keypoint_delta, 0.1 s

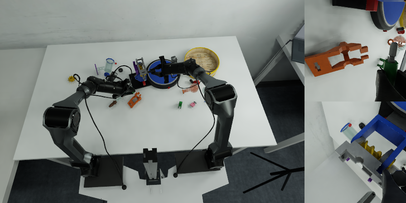R -6 783 598, -82 50 28, 20 71 -67, 16. L -120 803 483, 73 65 23, 60 -76 24, 13. Camera 924, -1 89 46, 100 1 0

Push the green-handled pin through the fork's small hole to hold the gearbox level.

R500500500503511490497489511 L511519516505489498524471506
